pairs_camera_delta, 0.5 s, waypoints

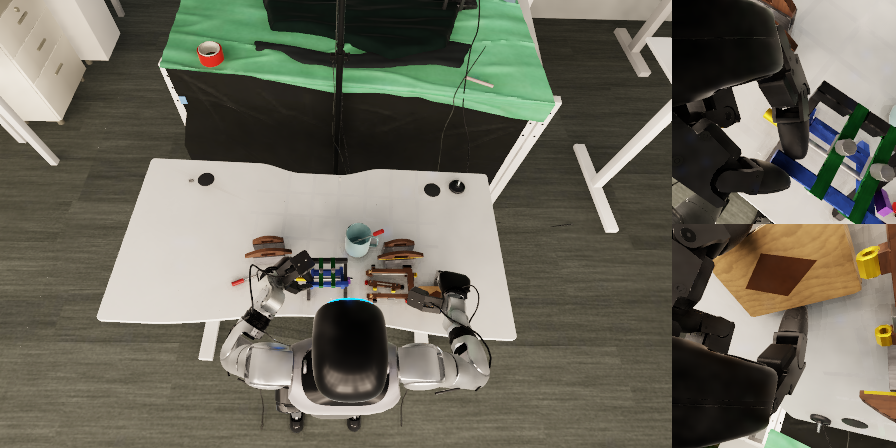R 305 210 1169, -3 50 87, 0 -87 50, 64, tips -1 40 133, -2 114 128, -44 44 62. L -76 166 1093, 63 57 52, 2 66 -75, 13, tips 18 -71 128, 17 -87 130, -33 -36 59. Camera 1129, 2 -50 -87

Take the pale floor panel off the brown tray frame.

R: position x=+4 y=-4 z=-1 rotation rx=+0.6 ry=+0.4 rz=+0.1 grip=-43 thumb thumb_x=+0 thumb_y=+0 thumb_z=+0 index index_x=+0 index_y=+0 index_z=+0 | L: rotation rx=-0.1 ry=+0.0 rz=+0.0 grip=-13 thumb thumb_x=+0 thumb_y=+0 thumb_z=+0
